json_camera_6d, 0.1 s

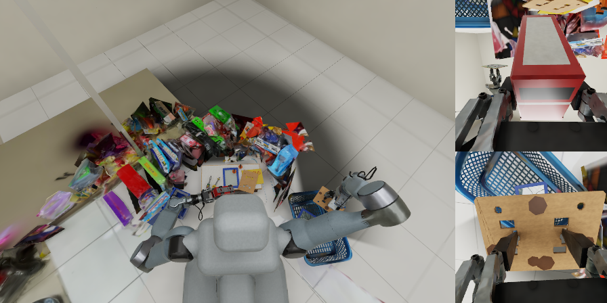R 582 290 1247, 4 46 89, -78 -54 32, 62. L -46 263 1418, 95 -23 21, -30 -84 45, 50. Camera 1647, -1 -47 -88
{"right": {"position": [0.582, 0.290, 1.247], "rotation": [-0.629, 0.702, -0.335, -0.776, -0.544, 0.318], "gripper": 0.062}, "left": {"position": [-0.046, 0.263, 1.418], "rotation": [-0.077, 0.489, 0.869, -0.302, -0.842, 0.447], "gripper": 0.050}}

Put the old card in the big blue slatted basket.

{"right": {"position": [0.592, 0.319, 1.246], "rotation": [-0.681, 0.656, -0.325, -0.732, -0.595, 0.332], "gripper": 0.057}, "left": {"position": [-0.046, 0.263, 1.418], "rotation": [-0.077, 0.489, 0.869, -0.302, -0.842, 0.447], "gripper": 0.009}}
